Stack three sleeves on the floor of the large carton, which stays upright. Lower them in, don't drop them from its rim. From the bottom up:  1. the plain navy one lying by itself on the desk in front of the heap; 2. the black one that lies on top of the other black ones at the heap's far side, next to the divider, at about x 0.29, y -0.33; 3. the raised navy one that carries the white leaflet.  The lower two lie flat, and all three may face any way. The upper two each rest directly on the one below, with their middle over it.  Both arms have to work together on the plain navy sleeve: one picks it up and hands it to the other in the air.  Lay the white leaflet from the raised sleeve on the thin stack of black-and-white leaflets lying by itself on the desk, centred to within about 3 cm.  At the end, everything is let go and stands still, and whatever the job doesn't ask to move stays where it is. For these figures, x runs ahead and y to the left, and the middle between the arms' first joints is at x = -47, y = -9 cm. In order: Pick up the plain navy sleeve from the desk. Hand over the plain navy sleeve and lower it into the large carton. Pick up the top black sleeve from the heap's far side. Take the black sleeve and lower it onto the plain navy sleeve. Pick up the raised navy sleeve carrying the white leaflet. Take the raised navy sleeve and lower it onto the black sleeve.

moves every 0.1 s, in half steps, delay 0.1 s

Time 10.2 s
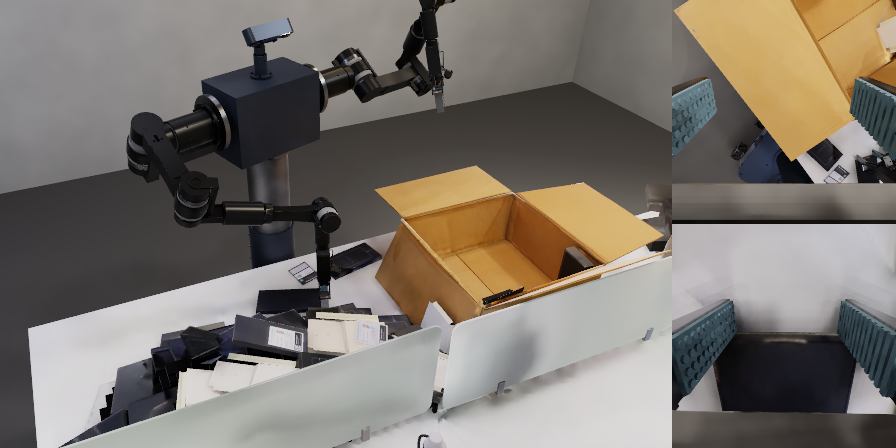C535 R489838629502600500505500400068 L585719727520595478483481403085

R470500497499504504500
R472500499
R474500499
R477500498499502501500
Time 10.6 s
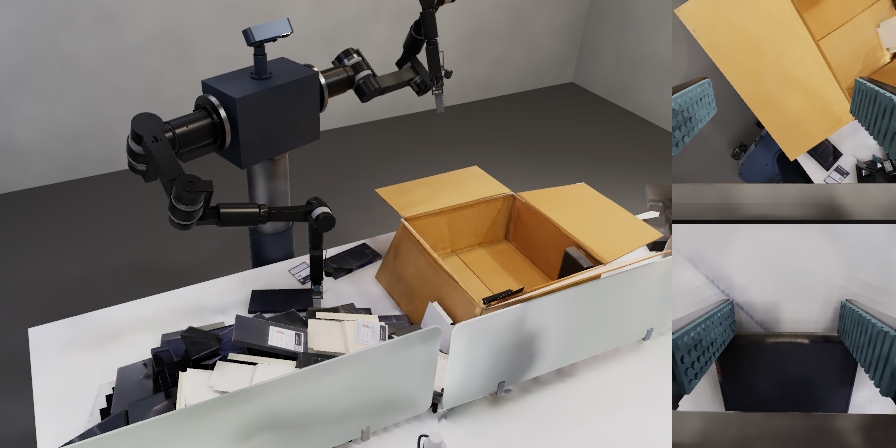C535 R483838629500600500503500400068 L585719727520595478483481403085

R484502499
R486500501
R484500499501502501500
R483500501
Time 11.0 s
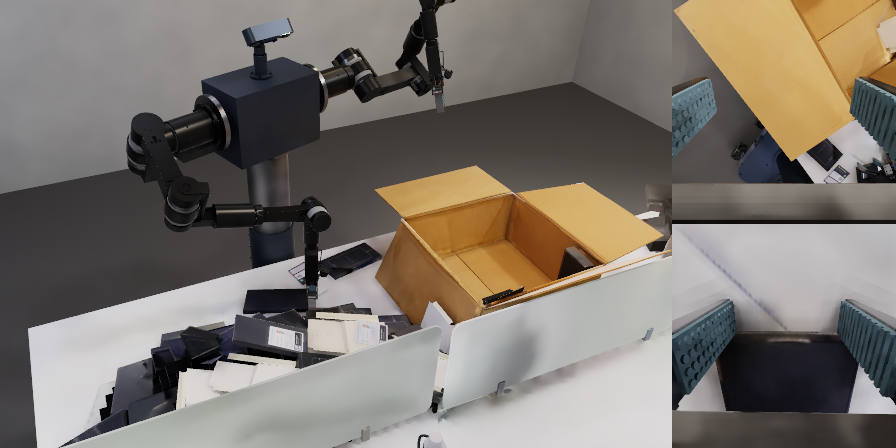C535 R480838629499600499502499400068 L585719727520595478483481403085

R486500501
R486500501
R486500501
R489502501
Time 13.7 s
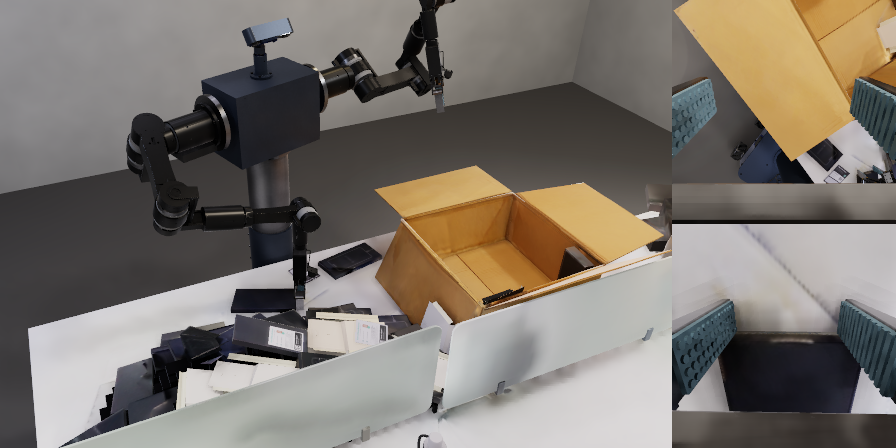C535 R471838629497600500500500400068 L585719727520595478483481403085

R488498489499502501500
R476500500
R471500506500500503500
R472500504
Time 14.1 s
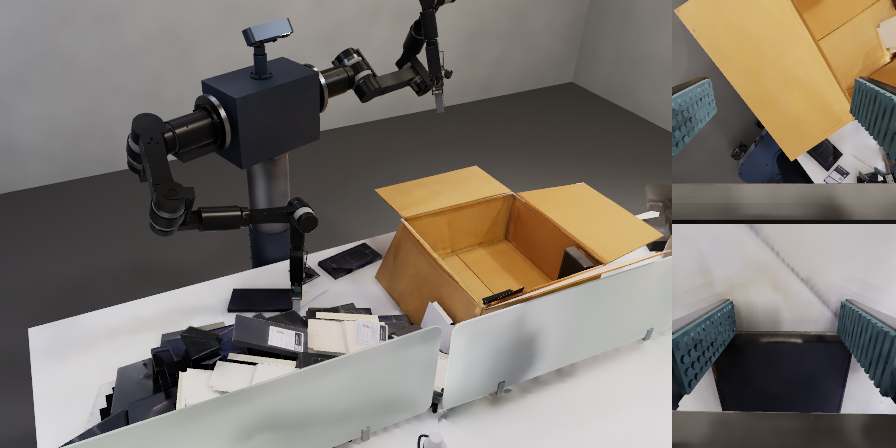C535 R467837628496600499499499400068 L585719727520595478483481403085

R473500506500502503500
R471500506
R472500504500500503500
R475500504
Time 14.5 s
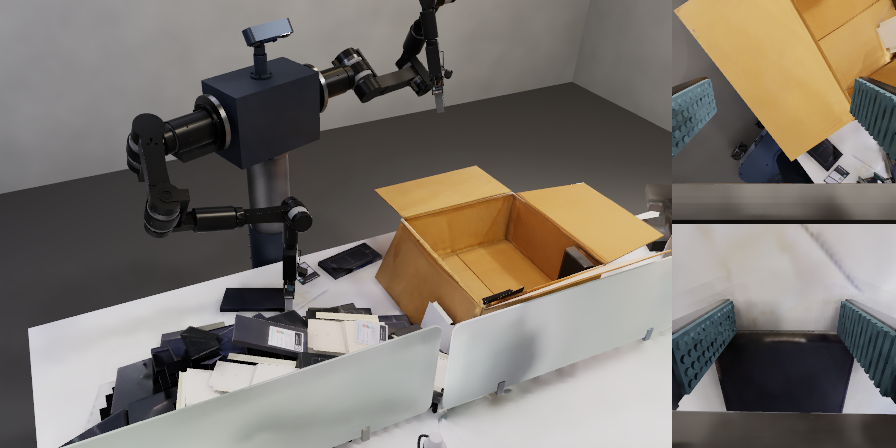C535 R461837629495600500499499400068 L585719727520595478483481403085

R475500504500502503500
R473500506
R472500504500500503500
R472500504
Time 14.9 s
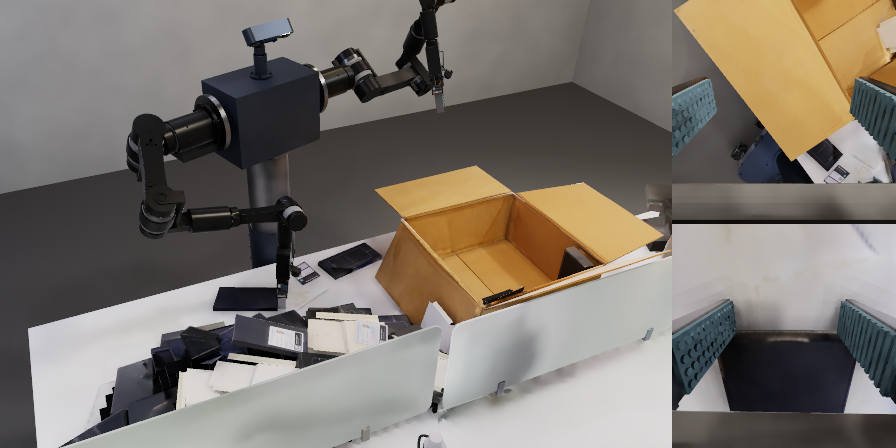C535 R456837630493600500498499400068 L585719727520595478483481403085

R473500506500502503500
R472500504
R472500504
R475500504500500503500
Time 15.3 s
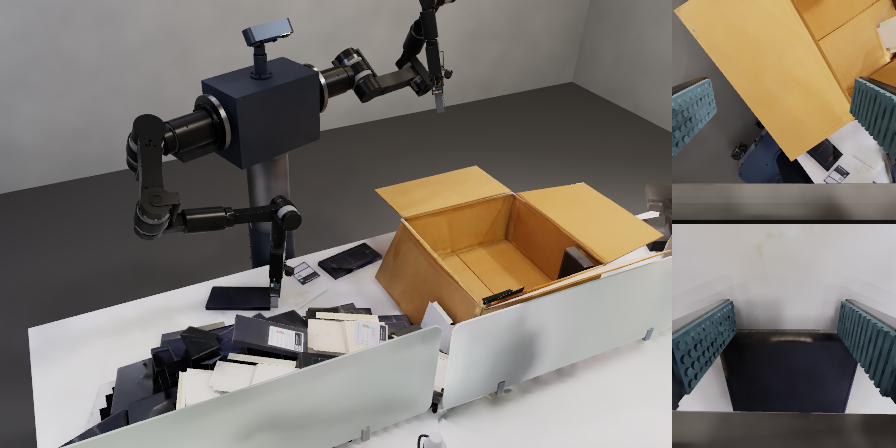C535 R450837631491600500497500400068 L585719727520595478483481403085

R475500504500502506500
R473500506
R473500506500500503500
R472500507500500506500
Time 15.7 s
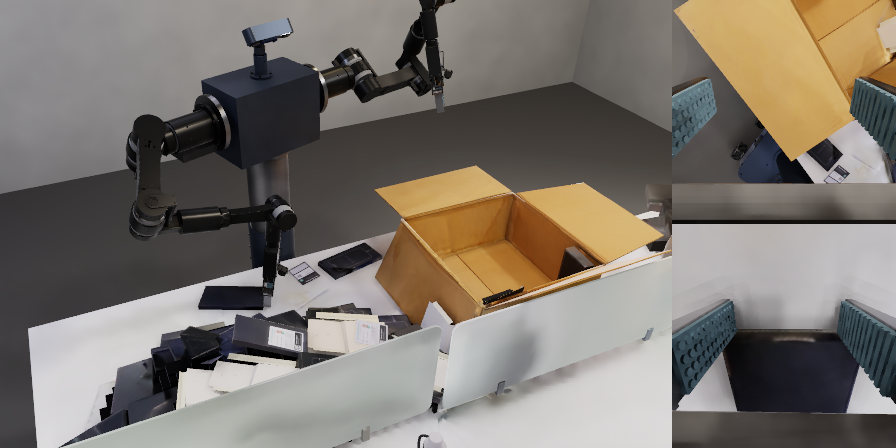C535 R444837633489599500496500400068 L585719727520595478483481403085

R472500507
R472500507502500504500
R471500506500502506500
R475500504
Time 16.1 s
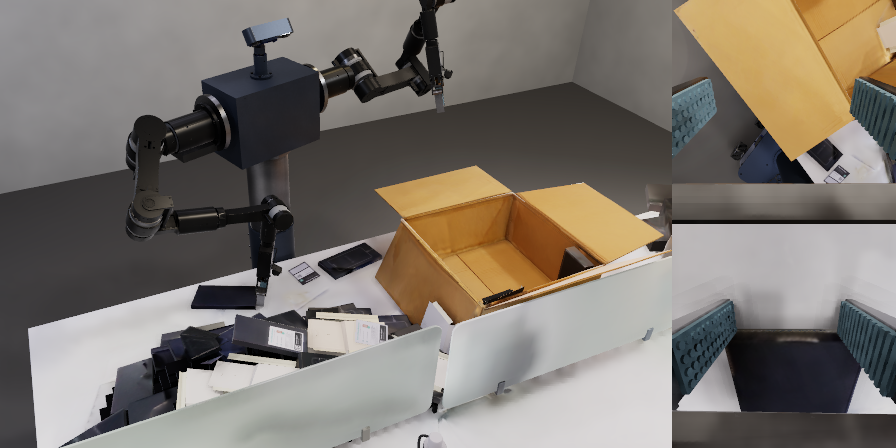C535 R439837634485599500496500400068 L585719727520595478483481403085

R476500506500500503500
R473500506500500506500
R472500507
R472500507502502504500
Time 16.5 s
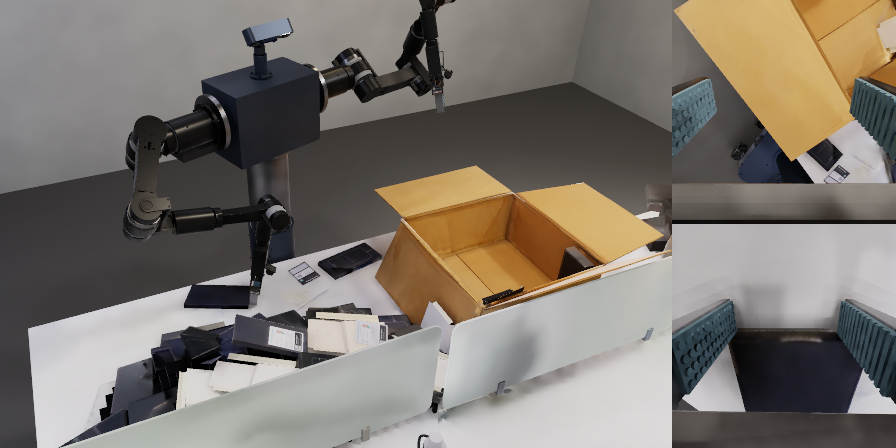C535 R433837635482598500496499400068 L585719727520595478483481403085

R472500507500502506500
R473500506
R472500507500500506500
R476500506
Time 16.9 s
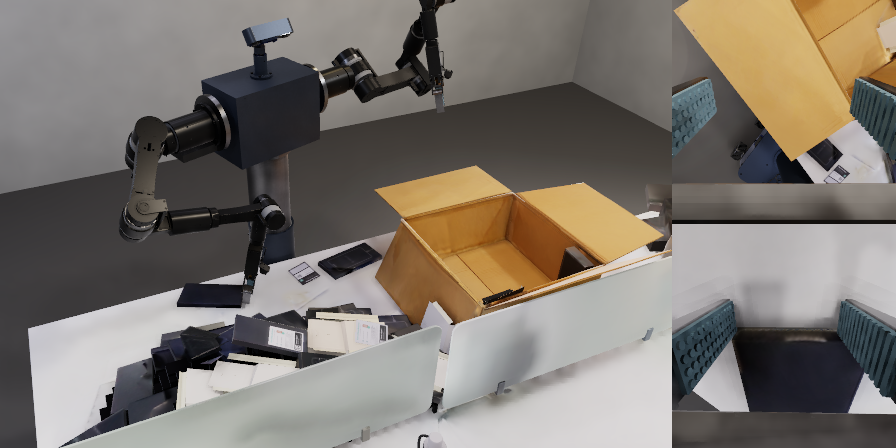C535 R427837636479598501495499400068 L585719727520595478483481403085

R476500506500500503500
R473500506502500504500
R472500507500502506500
R472500507
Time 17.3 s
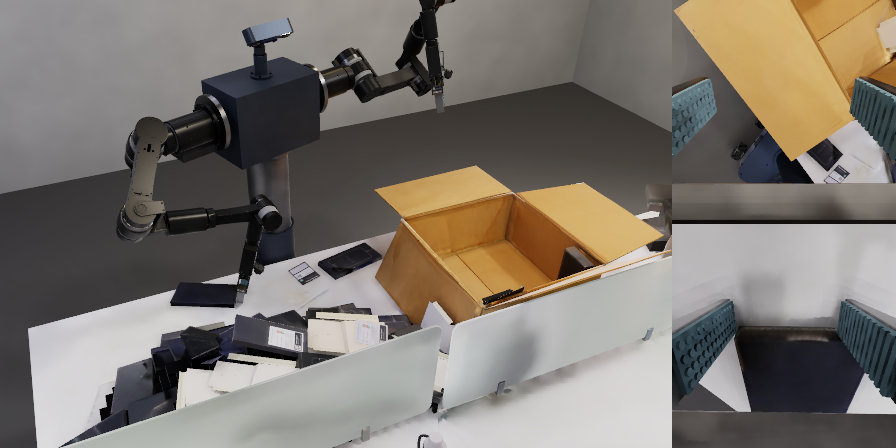C535 R422837638476597501494500400068 L585719727520595478483481403085

R471500509502500504500
R472500507500500506500
R472498507500502506500
R475498507
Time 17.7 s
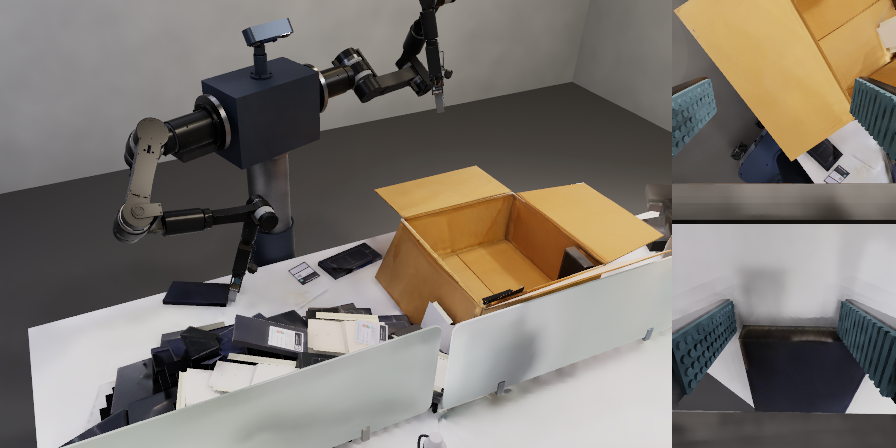C535 R416837639472596501494499400068 L585719727520595478483481403085

R493490502500500503500
R508480500
R514478499500500503500
R508478500500500503482
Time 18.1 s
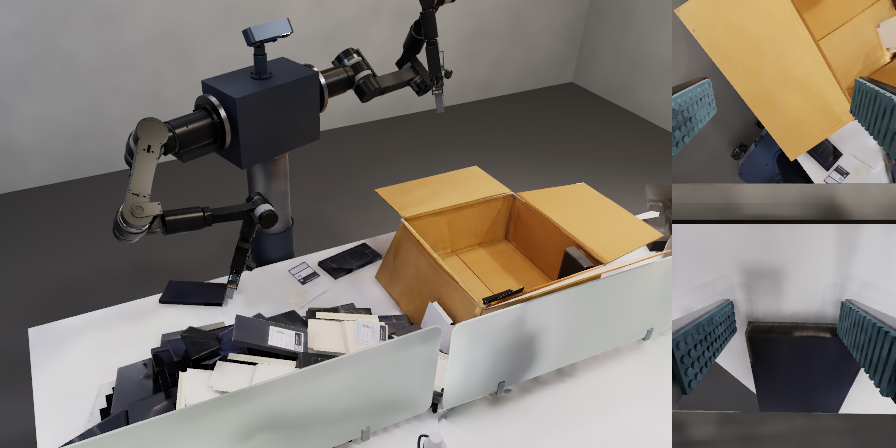C535 R415834640470595502493500400068 L585719727520595478483481403085

R507474501500500503482
R506472500500500503487
R506470500500500503500
R506472500
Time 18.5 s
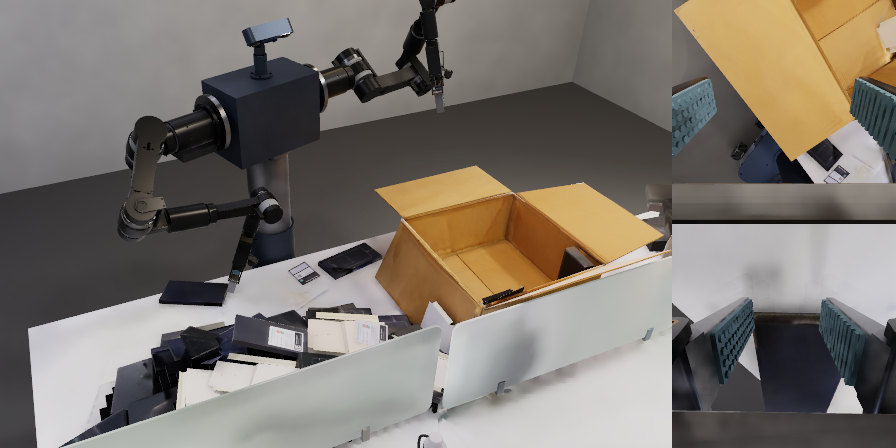C535 R416828640468595502493500400047 L585719727520595478483481403085

R506474500500500503500
R503484500
R501496501
hold
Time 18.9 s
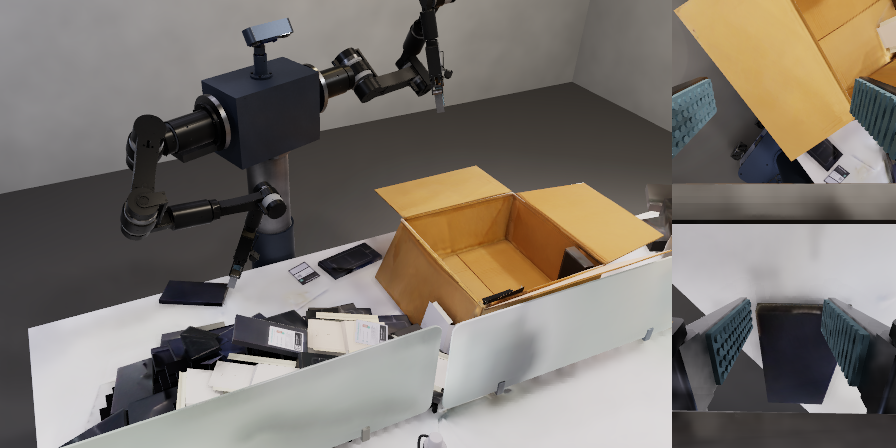C535 R417824640467594502493499400048 L585719727520595478483481403085

hold
R476502554516506503500
R434496655542520510500
R427484674547526513500
R462488587523512507500
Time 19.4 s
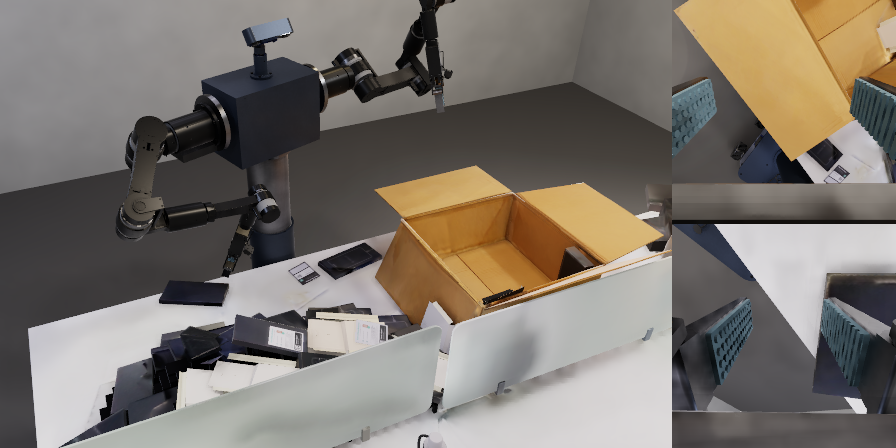C535 R409824659464590522483517403048 L585719727520595478483481403085

R492498517
hold
hold
hold
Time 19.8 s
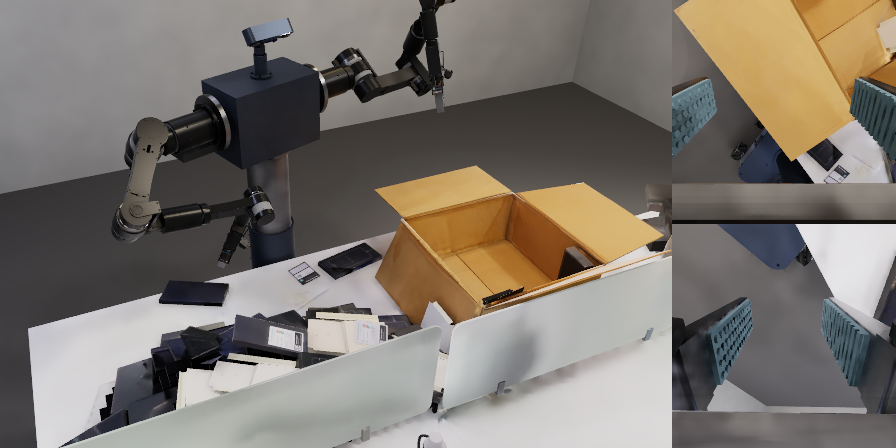C535 R406823666463588529480523405048 L585719727520595478483481403085

R499502504503502500500
R499506513507502498500
R503514524510502495500
R503520535514502494500
R504524547519504490500
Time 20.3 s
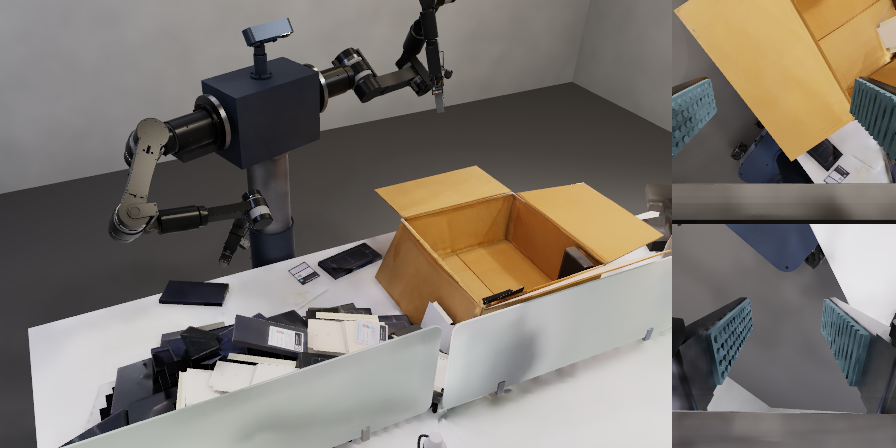C535 R407825670465587534479529406048 L585719727520595478483481403085

R504528552521506489500
R503532556522506487500
R503536562525508484500
R505538561524510482500
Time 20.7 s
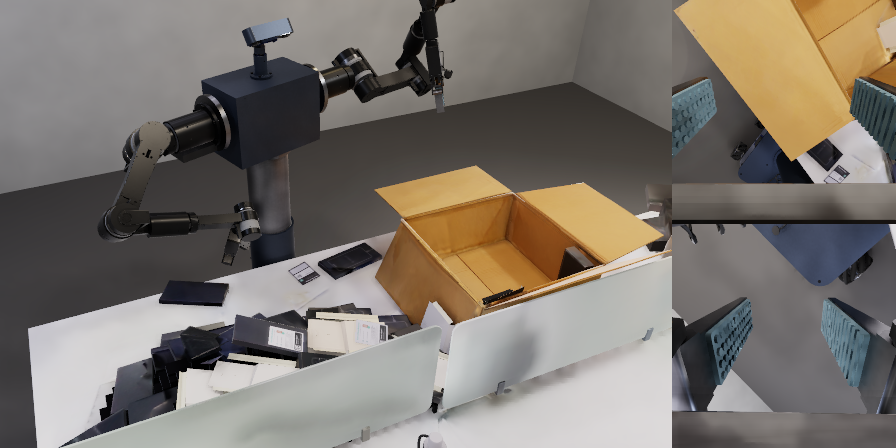C535 R408831682475583549480546413048 L585719727520595478483481403085

R502538555520512480500
R497540551519512479500
R494540543514512478500
R485540538510512477500
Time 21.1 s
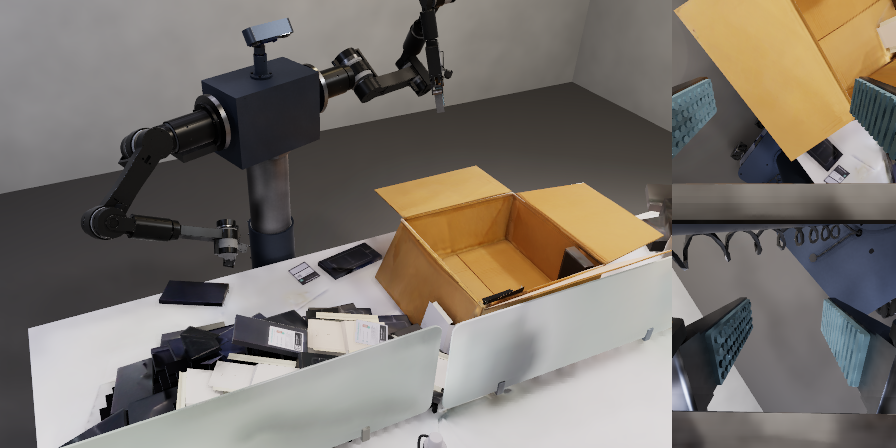C535 R409839693493578563484561423048 L585719727520595478483481403085

R477542525504510477500
R467542516499512477500
R456540507496510478500
R446538497492508479500
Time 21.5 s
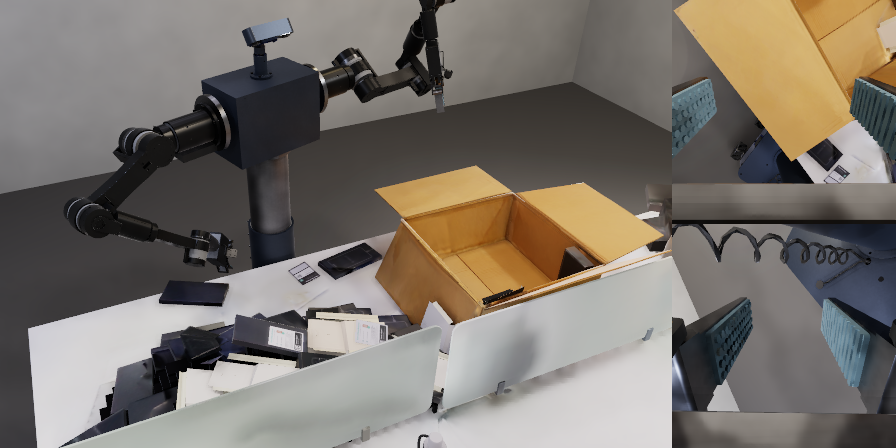C535 R405848698512576564491565425048 L585719727520595478483481403085

R441530490486506480500
R427526483483502483500
R421520477482498484500
R416514473479496484500
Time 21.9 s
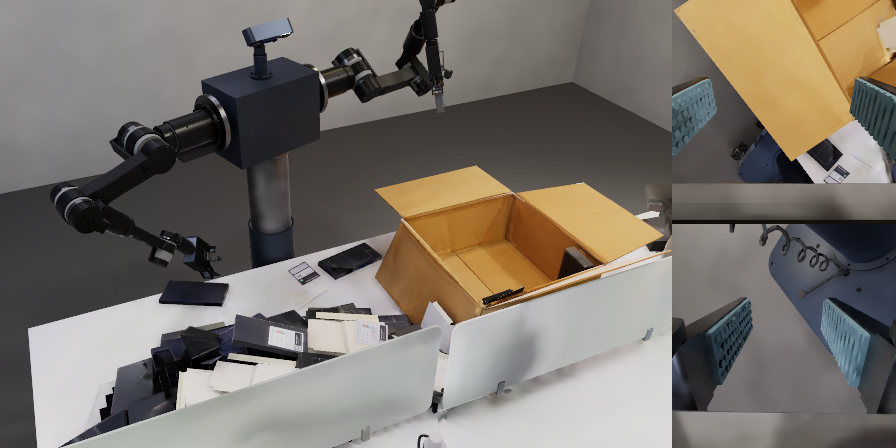C535 R392855695526579555499558418048 L585719727520595478483481403085

R413506471478494488500
R418498469478492488500
R420494469477490490500
R425488470480490493500
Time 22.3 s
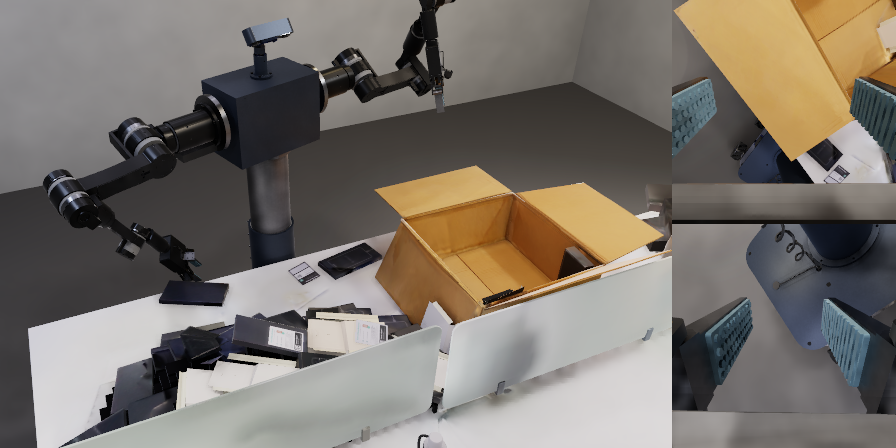C535 R376855688532584544510543410048 L585719727520595478483481403085

R430484470481492494500
R440484474484490494500
R449484479487490496500
R461484481488490495500
